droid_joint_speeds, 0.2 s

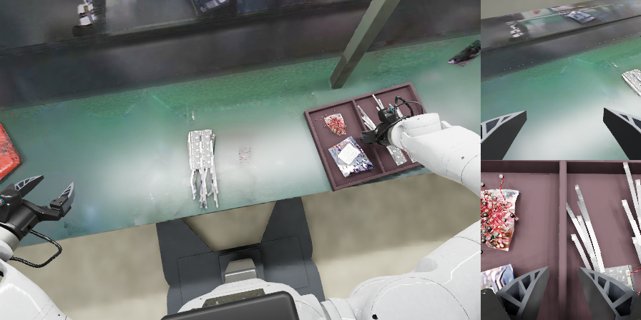R joints -10 -19 -43 -70 94 17 10, 395 -506 30, 37 4 -93, 12 -99 0, 33. L joints 104 -73 -140 -113 15 37 -81, 359 412 235, 74 -30 -60, -39 -92 -1, 90. Camera 145 -25 958, 25 -4 -97, -18 -98 0

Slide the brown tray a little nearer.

[-0.05, -0.03, 0.00, 0.04, 0.02, -0.04, 0.00, 0.65, 0.00, 0.00, 0.00, 0.00, 0.00, 0.00, 0.00, 0.00]
